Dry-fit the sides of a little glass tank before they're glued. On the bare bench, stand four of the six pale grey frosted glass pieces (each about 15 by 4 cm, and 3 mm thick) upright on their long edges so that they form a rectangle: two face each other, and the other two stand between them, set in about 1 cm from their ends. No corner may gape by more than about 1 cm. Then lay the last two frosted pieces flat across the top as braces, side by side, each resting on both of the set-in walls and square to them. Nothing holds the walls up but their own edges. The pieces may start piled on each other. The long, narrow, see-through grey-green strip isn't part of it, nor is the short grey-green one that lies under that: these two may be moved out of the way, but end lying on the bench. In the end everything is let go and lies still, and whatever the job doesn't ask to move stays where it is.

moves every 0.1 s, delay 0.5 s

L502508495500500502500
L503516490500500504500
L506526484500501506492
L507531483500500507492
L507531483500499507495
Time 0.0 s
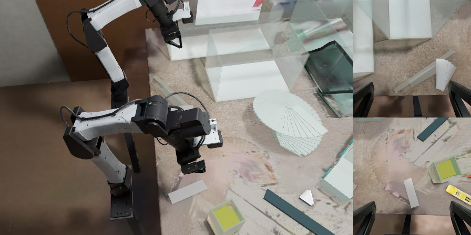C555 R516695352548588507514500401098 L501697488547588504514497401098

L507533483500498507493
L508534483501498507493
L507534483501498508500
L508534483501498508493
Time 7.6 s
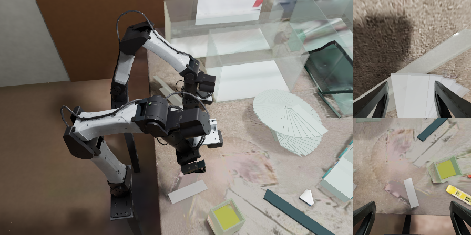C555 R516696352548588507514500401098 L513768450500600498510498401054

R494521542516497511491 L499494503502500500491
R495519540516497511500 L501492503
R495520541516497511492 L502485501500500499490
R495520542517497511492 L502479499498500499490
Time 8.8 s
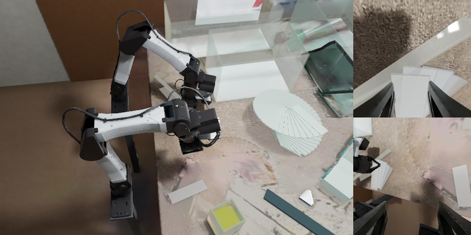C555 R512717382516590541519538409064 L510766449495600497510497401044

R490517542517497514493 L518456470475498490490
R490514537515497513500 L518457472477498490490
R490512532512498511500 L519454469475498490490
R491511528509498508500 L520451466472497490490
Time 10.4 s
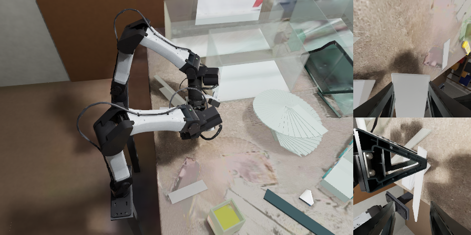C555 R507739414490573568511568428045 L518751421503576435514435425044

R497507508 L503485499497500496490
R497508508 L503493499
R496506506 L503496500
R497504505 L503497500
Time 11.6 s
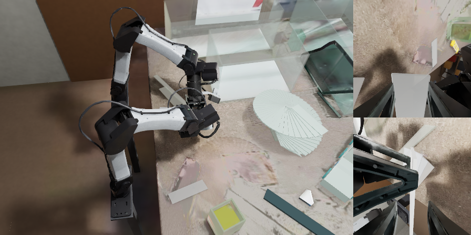C555 R506743418489572568510569428041 L518744420506571430511430430044

hold
R500499501500501501478
R500499501500502503478
R500499501500502502472
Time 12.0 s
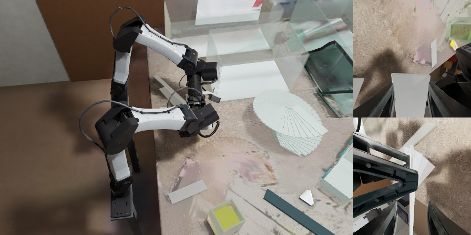C555 R505743419488572568510569428041 L518744420507571430511430430044

R500498501501502502481
R500497501
hold
hold
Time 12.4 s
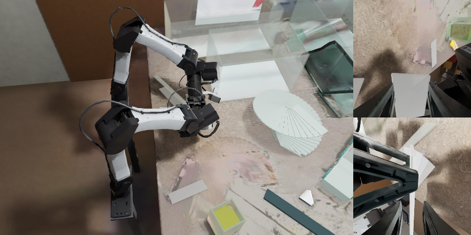C555 R505743419488572568509569428024 L518744420507571430511430430044

hold
L500501500500500500517
L500501500500500500517
L499501500500500501511
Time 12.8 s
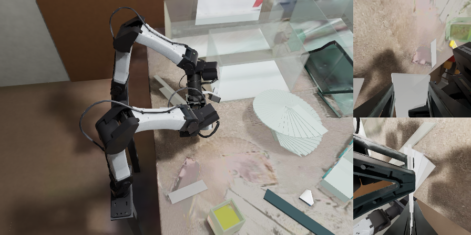C555 R505743419488572568506569428003 L518744420507571430511429430044

hold
hold
hold
R501499494 L498500502
R502499489500499499498 L498498503
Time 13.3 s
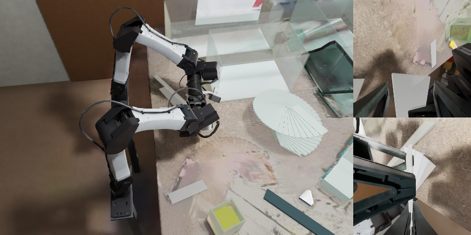C555 R505743419488572569505569428003 L519743420507571430511429430059

R506500484498494497498 L498495506
R512500481498490493498 L499492509
R522500485498484488498 L499492513502501499500
R530499490497479483498 L499491515503502498500
R532500491496475481498 L499496515506503497500
R532502490495474481498 L499500515508503496500
R533504489495474480498 L498505515510503497500
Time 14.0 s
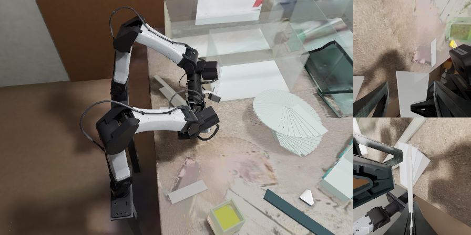C555 R504745416484573566504567426003 L518743421506571430512430430060

R533505488494473480498 L498508516512503498500
R532505487494473481498 L498509516513503498500
R532505486493473482498 L498511516514504498500
R532506486493474482498 L497513516514504498500
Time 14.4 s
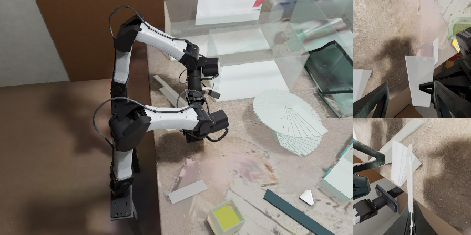C555 R509745412477577559523563426003 L517741425505574433513433427060

R532507485493474482498 L497514516514504499500
R531507485492474483498 L496515515515504500500
R531507484492474484498 L495515515515504500500
R531507484492474485498 L495516514515505500500
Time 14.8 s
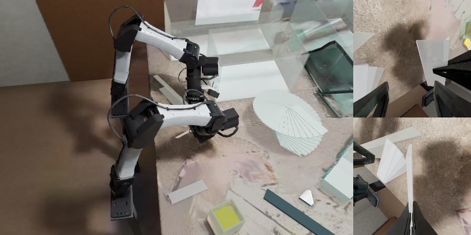C555 R516747410474584548549554432003 L517743428504581441510441420060

R531507484491474485498 L495517513515505501500
R531507483491474485498 L494518514515505502500
R530507483491474485498 L493519514515505502500
R529507483491473486498 L493520514516505502500
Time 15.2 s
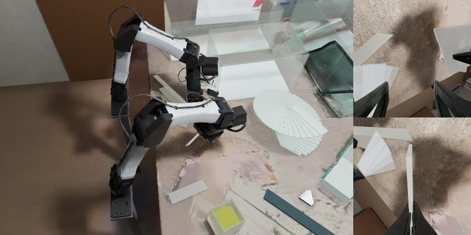C555 R524749407476591535573540445003 L516747434504589454507454412060

R528507483490473487498 L492522514516505503500
R529507484490473487498 L490524515516504504500
R529506484490474487498 L489526517516504505500
R529506484490474486498 L487528517517504507500
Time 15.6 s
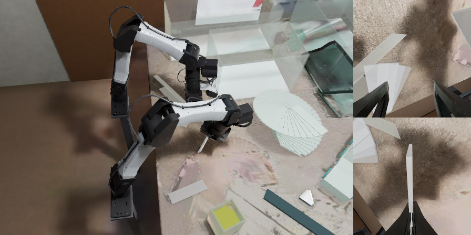C555 R531751404481595524587528460003 L516749437505593464504464407060

R528506484490475487498 L485529517516504508500
R523504487492481490498 L485526513513504507500
R519507489493485493498 L485524512511503507500
R517508491494489494498 L485522510510503507500
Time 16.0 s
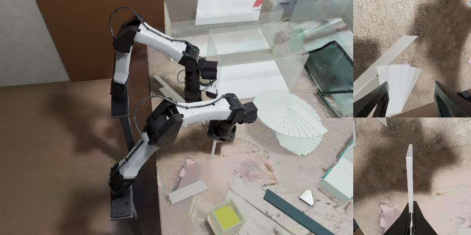C555 R538753400487598513597515482003 L516750440506597476501476403060

R515509492495491495498 L486521509509503507500
R512509492495492496498 L486521509509503507500
R509511493496494497498 L486521508508503507500
R506514493496496499498 L485521507507503507500
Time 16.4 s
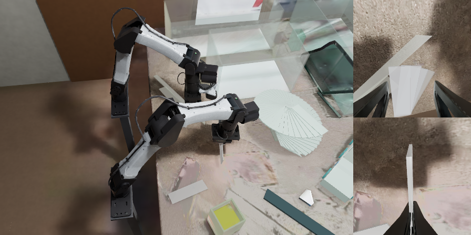C555 R543755397495600505600505502003 L516754444506599487499487401060

R502516492496498501498 L485520506506502507500
R501515493497498501498 L486519506505502507500
R501513493497499501498 L487518505505502507500
R501510493497499501498 L487518504504502507500
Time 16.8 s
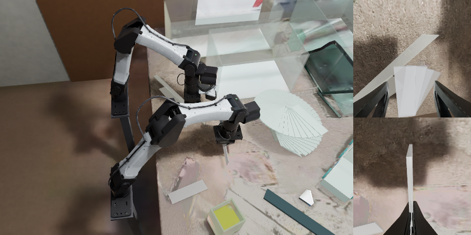C555 R546756397501600502600499509003 L516755445506600493499493400060

R502507494497499501498 L487518503504502507500
R502507494497499501498 L487517503503502507500
R503507494497499500498 L490514503503502505500
R502506495 L494507502502501503500
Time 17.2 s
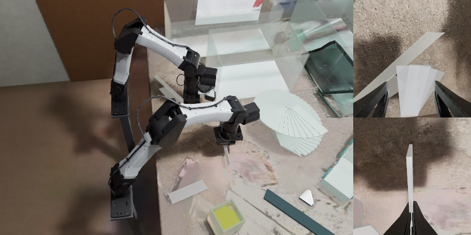C555 R547759396501600502599498511003 L515755446505600496498496400060

R502503497 L497503501
R501502498
R500502499
hold
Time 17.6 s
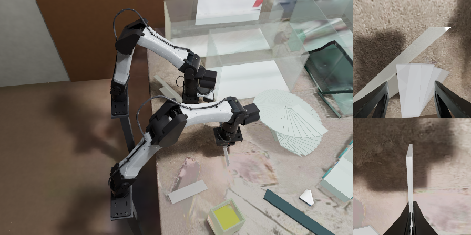C555 R547759396501600501599499511003 L513759447501600498498498400060

hold
hold
R500503500 L499505500
R500506500 L499511500
